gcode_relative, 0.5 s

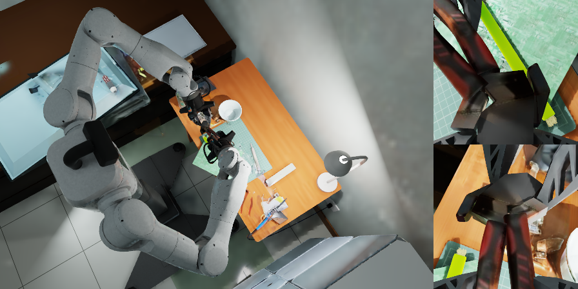R 402 -9 148, 9 72 -69, 92 20 33, 31. L 397 73 138, 5 -53 -84, -86 41 -31, 28. Camera 193 -372 1393, 15 26 -95, 86 -51 0

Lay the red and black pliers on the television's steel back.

T1 G91 G1 X0.3 Y0.8 Z0.0 A0.0 B0.0 C0.0 S52.0
T2 G91 G1 X-0.8 Y-0.1 Z0.0 A-0.1 B0.1 C0.1 S0.0
